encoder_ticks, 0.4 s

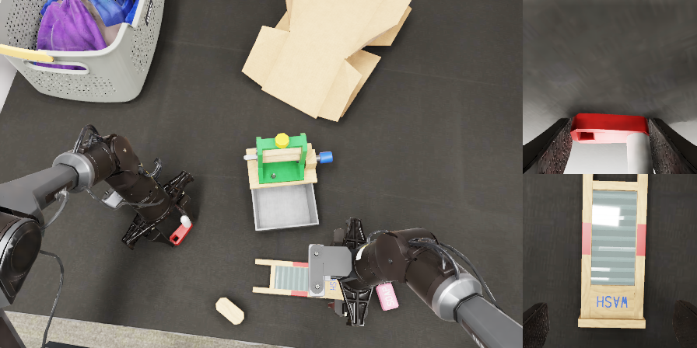R joints 32 93 -46 18 43 -76, 218 -122 71, -2 25 -97, 100 5 -1, 84. L joints -7 116 -61 -31 54 -46, 281 169 18, -23 -38 -90, 86 -51 0, 51. Camera 85 -12 854, 36 4 -93, 12 -99 0
2415,3112,1521,2252,2538,1189,84,1967,3370,1359,1693,2659,1523,51

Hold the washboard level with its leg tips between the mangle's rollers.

2423,3193,1557,2302,2424,1138,84,1941,3300,1336,1744,2699,1474,40
